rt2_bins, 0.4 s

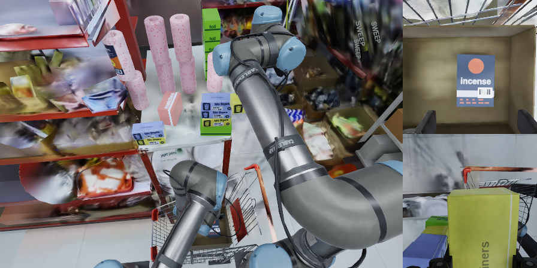R 510 -268 272, -1 0 -100, -100 1 1, 57. L 353 -121 -584, 6 0 -100, 3 -100 0, 88. Camera -93 -55 830, 64 -3 -77, -8 -100 -3

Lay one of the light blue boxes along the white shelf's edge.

0 128 128 128 128 128 128 206 131 136 215 128 129 161 0
